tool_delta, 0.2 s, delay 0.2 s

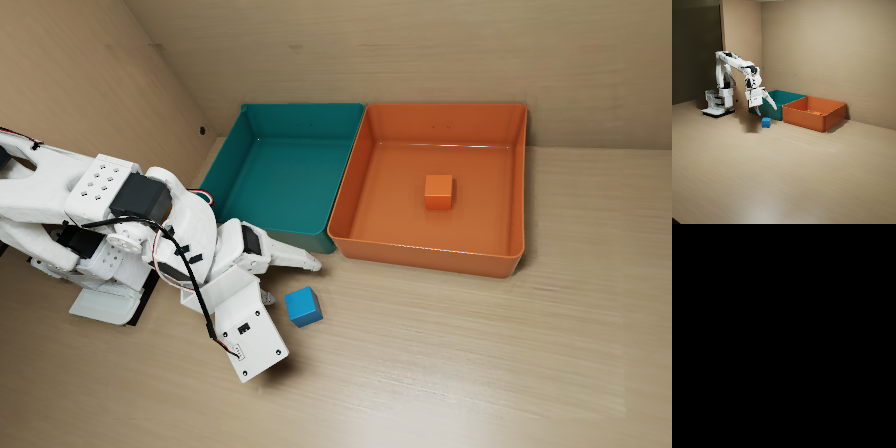R -145 339 149, 28 96 -10, -91 23 -34, 55. Camera 396, -20 82 53, 97 24 0

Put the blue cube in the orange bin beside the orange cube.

R502503501499500501501
